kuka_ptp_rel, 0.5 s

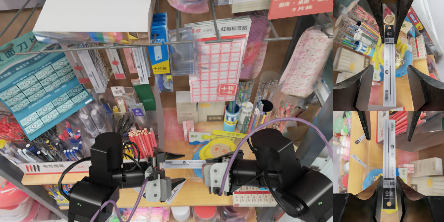R joints 39 69 110 -70 -30 -57, 169 -12 454, 26 87 -42, 80 5 60, 20. L joints -12 60 103 -71 62 64, 154 59 468, 22 -95 -23, -80 -4 -60, 56. Camera -128 10 1065, 61 13 -78, 8 -99 -10

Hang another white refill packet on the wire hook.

R: PTP_REL {A1 0.08, A2 -0.06, A3 -0.21, A4 0.16, A5 -0.41, A6 0.07}
R: GRIP(10.5)
L: PTP_REL {A1 -4.19, A2 -3.33, A3 -11.94, A4 13.93, A5 -3.50, A6 -4.44}
L: GRIP(57.1)
